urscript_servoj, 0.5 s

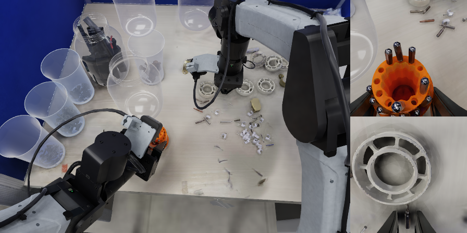R joints 17 133 105 -65 1 -67, 415 -105 14, -4 -3 -100, 99 -10 -3, 18. L joints -34 67 6 26 -4 -3, 244 77 42, 71 -40 -57, -49 -87 0, 53. Camera 51 4 564, 44 4 -90, 5 -100 -2
servoj([0.2991, 2.3189, 1.8332, -1.1299, 0.0217, -1.1688]) # right
rq_move(208) # right
servoj([-0.5989, 1.1771, 0.1072, 0.4614, -0.0698, -0.0438]) # left
rq_move(117) # left

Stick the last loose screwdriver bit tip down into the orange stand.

servoj([0.2853, 2.2811, 1.8555, -1.1622, -0.0023, -0.8707]) # right
rq_move(207) # right
rq_move(145) # left
